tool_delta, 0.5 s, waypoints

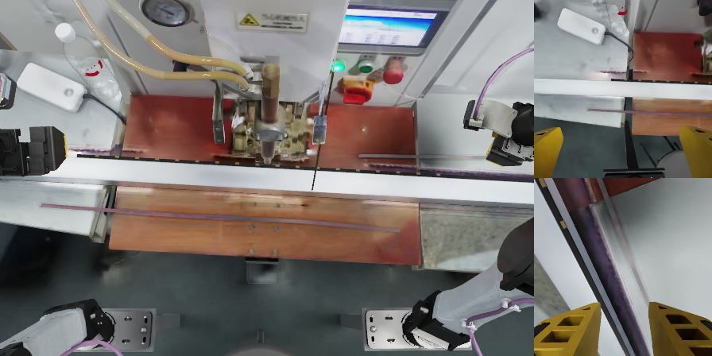R 441 747 301, -8 99 11, 36 -7 93, 33. L -357 581 232, 1 89 46, 100 -1 0, 93. Camera 877, 1 95 30, 100 -1 0

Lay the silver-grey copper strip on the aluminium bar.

R477518553509491464501
